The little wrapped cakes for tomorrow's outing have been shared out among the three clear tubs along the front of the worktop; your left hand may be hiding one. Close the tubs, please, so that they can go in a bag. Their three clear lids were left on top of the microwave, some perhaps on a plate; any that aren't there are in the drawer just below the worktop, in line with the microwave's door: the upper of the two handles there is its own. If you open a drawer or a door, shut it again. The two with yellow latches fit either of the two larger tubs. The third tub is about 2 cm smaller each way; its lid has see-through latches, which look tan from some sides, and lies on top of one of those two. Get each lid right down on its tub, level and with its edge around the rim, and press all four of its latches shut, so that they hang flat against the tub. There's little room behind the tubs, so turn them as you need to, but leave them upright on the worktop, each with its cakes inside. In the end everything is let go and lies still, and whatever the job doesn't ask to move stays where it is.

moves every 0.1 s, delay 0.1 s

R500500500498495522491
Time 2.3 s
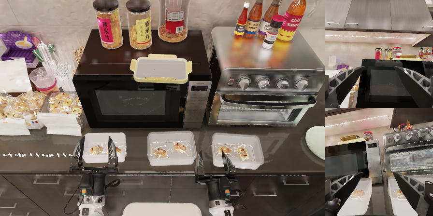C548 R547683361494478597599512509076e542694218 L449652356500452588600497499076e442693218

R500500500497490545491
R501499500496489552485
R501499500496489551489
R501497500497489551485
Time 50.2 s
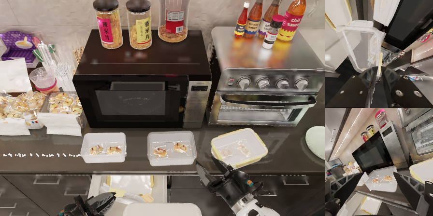C548 R537679350445501583574546549077e618651236 L463686323576507565479409535006e397649210

R480499505499496497500 L481475511513494501495
R482498504499496497500 L483477511512495501495
R482496506499496497500 L483478510512495501495
R479497509498496495500e495518512 L481474512514495501495
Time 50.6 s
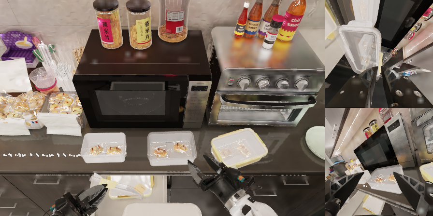C548 R528680352440507580574543552077e617655241 L456675328570494571478404514006e402655206

R482495509498497496500 L483478511511495501495
R480493510498496496500 L484480514511494502495
R476494513497494495500 L482478518513493503495
R483493510498496497500 L487484514509495502495e498507506
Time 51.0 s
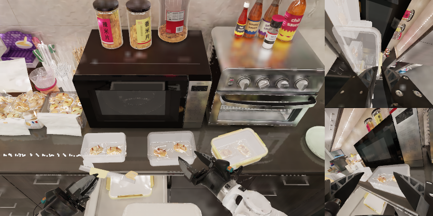C548 R520679356436514575573541555077e615662247 L450667333565484574479402497006e404660207

R483494512498497496500 L489488518507493503495e496507508
R476497513496495493500 L488488526508490506495
R474492515497494494500 L491491533506488507495
R478492514497495495500 L496499532503489507495
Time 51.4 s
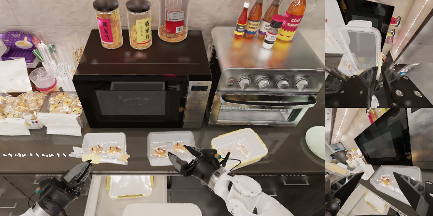C548 R512677360432524570572538558077e611669256 L445663344555481581488402486006e404665211

R483494512498496496500 L500500525502492506495
R486495509499497497500 L500501520501493505495
R490498507498498497500 L500501517500494504495
R491498505498499498500 L501501514500495503495
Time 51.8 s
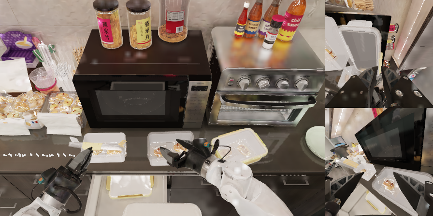C548 R506676364430530565572536560077e606674265 L444663353547484587497401483006e402669216

R493498505499499498500 L501501511500496503495
R494499503 L501501509500498502495
R496499504499499499500 L501500508500498502495
R496500503 L500501508500497502495
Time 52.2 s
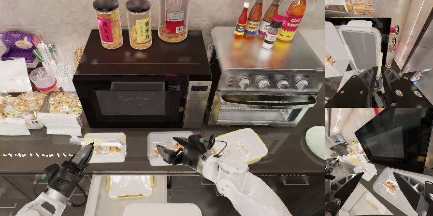C548 R503676365430532564571535561077e604675269 L444663357543485589501401483006e402671219

R496499504499499499500 L501501507500497502495
R495500503 L501501507
R497499502 L501500505500499501495
L499501503
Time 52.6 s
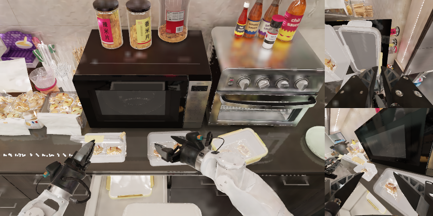C548 R502675366430534563571535561077e602676272 L444664359541486590504402483006e401673222

hold
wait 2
R494501501499498498500 L500510509500500499495
R489501502497496498500 L499520516500499498495
R488499503497495498500 L498522510497499498495
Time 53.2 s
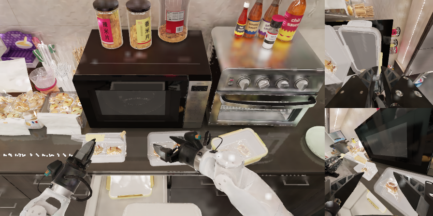C548 R499676367428537559569535563077e600676275 L444668363540486591502401484006e401674223

R489500504497495498500 L500517501494500499495
R488500503497495498500 L501512491496500500495
R487500503497496498500e497491519 L501509484
R487500503497496498500e498488520 L501511482
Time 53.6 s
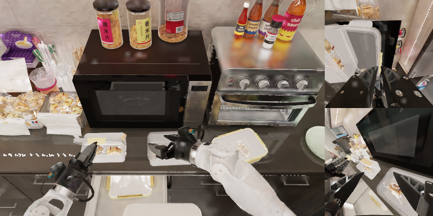C548 R494676367425541553566537565077e598675281 L444673360540489591502401487006e402674222

R489501504497495498500 L501512483
R488501503496495498500 L501513484
R488500503496496498500 L501513485
R488500503497496498500e498484519 L501516487
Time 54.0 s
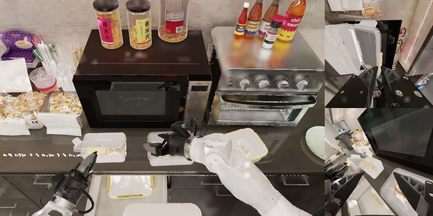C548 R489676368423546545563538568077e596671288 L445677354540489591502401487006e404672217

R488501504497495498500e501479519 L500518489
R490502504497495497500 L499519497
R488501503497496498500 L499518506
R487500503497496498500 L499517511
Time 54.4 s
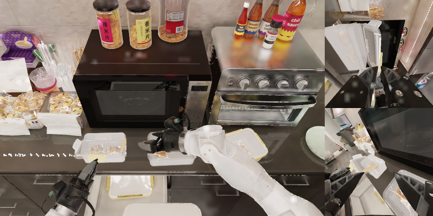C548 R484677369422551537559540570077e594665296 L445685353540489591502401488006e406673216

R487500503497495498500e496479518 L499516512
R488500503497495498500e498475519 L499517510
R491502504497496497500 L500516509498500500495
R488502503497496498500 L500517504496500500495
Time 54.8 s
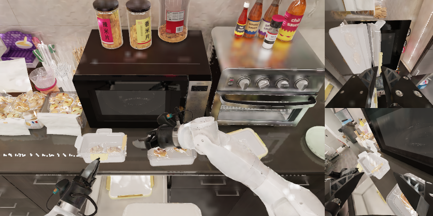C548 R479677370421554529556541572077e591660302 L445691357540490591502401489006e406676220

R486501504497496498500e490482516 L500516499495500499495e504503499
R485502505497496498500e490479517 L500511503493500499495e502502501
R485502507498497498500 L499504510493500499495
R480504507 L499497513494500500495
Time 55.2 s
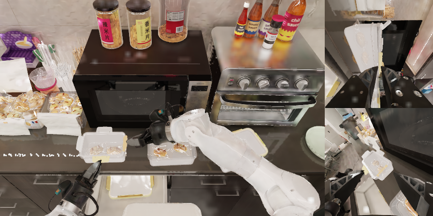C548 R472678372421557522552543574077e585655309 L444695359540500592501400499006e405677222

R477504508 L499497513493500500495
R476505509e483486514 L499497507492502500495
R477505510e483483514 L498497501491504500495
R477506510 L494498498492509500495
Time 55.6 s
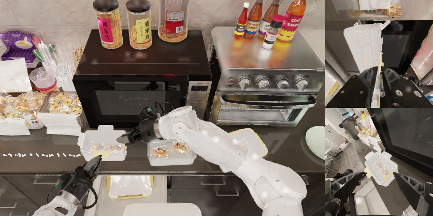C548 R463679375421557522552543574077e578653313 L444695362542509590501400510006e401675225

R475506509 L491498497494514500495
R476505509 L485501499495516501495
R476505510 L484502499495516502495
R486503506e487490507 L488501501498509502495
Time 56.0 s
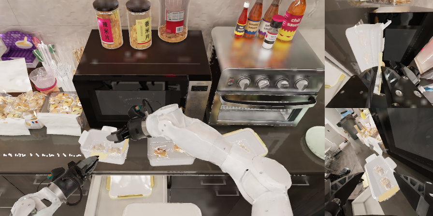C548 R453682378421557522552543574077e570650317 L441694360562516577505402517006e394669231

R488502506e489488506 L489500501499508501495
R488503508 L491501499498511500495
R485503505 L489500502498510501495
R492502504 L493501501499506500495
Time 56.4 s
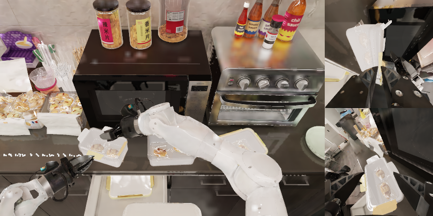C548 R447683380421557522552543573077e564648319 L437694360572518567508402518006e389664238

R493501504 L497501501
R493501504 L499502500e495491503
R492501503 L499502500e493488504
R493501504e493492503 L499503499
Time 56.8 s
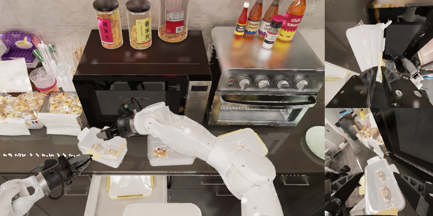C548 R445683381421557522552543573077e561647320 L436694361573518566508402517006e387662240

R493501503e493491503 L499504499499500501495
R494502503 L499503500
R494502503 L500502500
R497500502 L500502500e496492503
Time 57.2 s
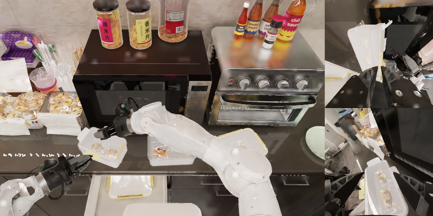C548 R442684382421558522552543573077e558646321 L436695360573518566509402518006e386660241

Le496492503
hold
hold
hold
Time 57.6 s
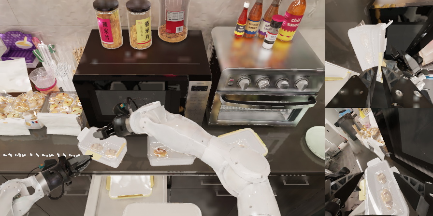C548 R442684382421557522552543573077e557646321 L436695361573519566509402518006e385658240

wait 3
R501504501 L500501500500493503514
R501507502 L499502500501486506505
R502510502 L502501498503484507511
R501511502 L503499498503484507506
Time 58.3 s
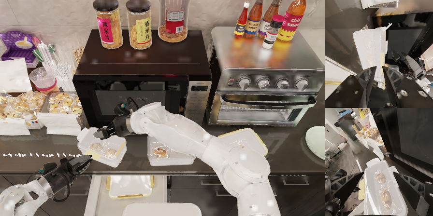C548 R442686383421557523552543574077e557646321 L435696361556523579514403518017e389660233

R500511501 L503499498503484506514
R501511501 L502498499503484507510
R501512503 L502503497502490509509
R502513504 L502507495502496510500
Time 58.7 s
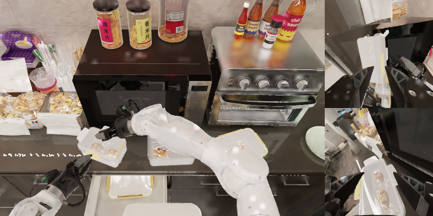C548 R443689384421557523552543574077e557647320 L435697360539525589521404518030e392663226

R501514503 L498511497502500512500
R501515501 L499512498502503513500
R499513496 L499509503502504512500
R498511493 L500508507501503511500
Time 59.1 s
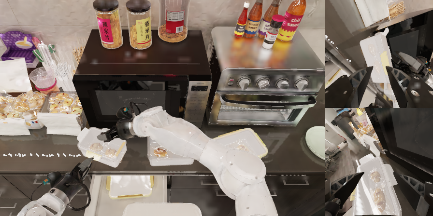C548 R443694385421557523552543573077e556649320 L435702360536529589538408514032e392662227

R496508490 L501503510502503510500
R496507489 L503501511502503509500e496503512
R496504491 L501500507501501505500e499504507
R495502490 L501499503
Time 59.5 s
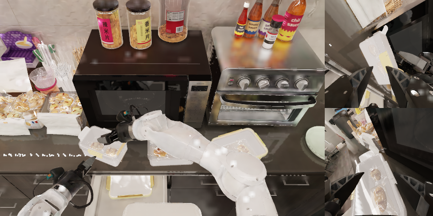C548 R443696385422557525554542573077e556650320 L435703363535531588548413511032e390661229

R498500497498498500500 L496496494502501504500
R502497504 L492493487503503508500
R513485501499505500500 L481478496504505513513
R524475495500512500500 L471464509505506516513
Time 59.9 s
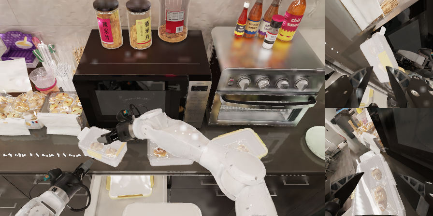C548 R446694386423558526556543571077e559650319 L432700360536532588557418507037e389658229

R519474482500512501500 L472461517505506517519
R513478478500511501500 L478469517503506516512
R508486481500507501500 L486479513501504512506
R505491478500507501500e511514492 L497486520499506512510
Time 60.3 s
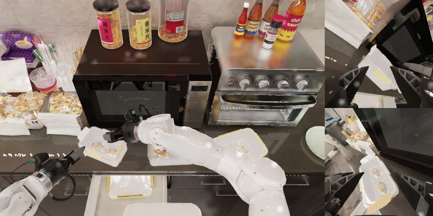C548 R453685380428557539567543561077e569653316 L423687366536536586574432497055e385652234

R505495473500510500500e508519491 L507489528498510514510
R499497465499509501500 L513490533498511515514
R497499466499509501500 L515496531496510515509
R498502476499506500500 L511497522497507510505
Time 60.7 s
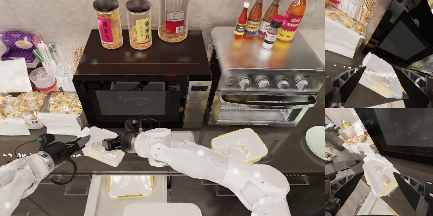C548 R455683370435558550576543549077e572658314 L429684378540547579585448488072e380641248

R499507481500502500500 L504503515498504507500
R502513486500503500500 L501511513498503506500
R505519488 L498515510499502504500
R507520492 L493518505
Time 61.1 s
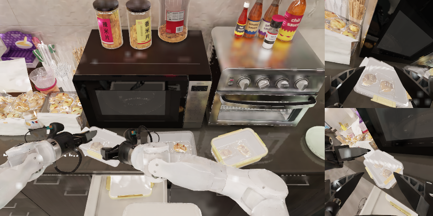C548 R456688364437557553578543546077e573662311 L430688384540551576588455484073e379631260

R508519495 L490519502
R507516494 L490515503
R501514497 L497514500
R496513500e496510496 L503512498
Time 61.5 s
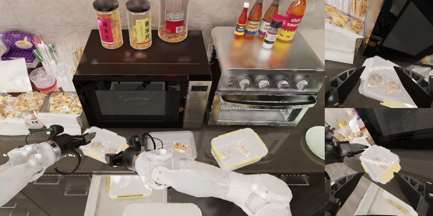C548 R457694363437557552578543546077e574664309 L427693385539551576588455485073e379629263

R491509502e491509498 L509507496
R489506502 L511505495
R493502502 L508502496
R496501499 L509502496
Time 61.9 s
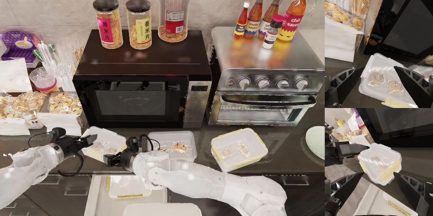C548 R455696364438558553578542546077e573666309 L428695385537551577589456486075e379629264

R505499494 L501501498499503499500
R513498491 L493500501499503499500
R511477492 L489478503
R507456495 L490455505
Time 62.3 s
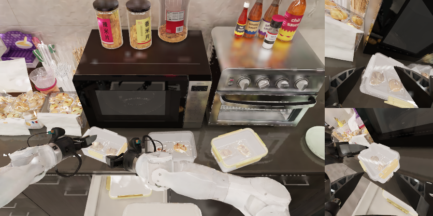C548 R459694362438559552578543545077e576665309 L426693384540553574588455485074e379629263

R501463499 L496462505
R500487501e499501500 L499487502
Re499505498
hold
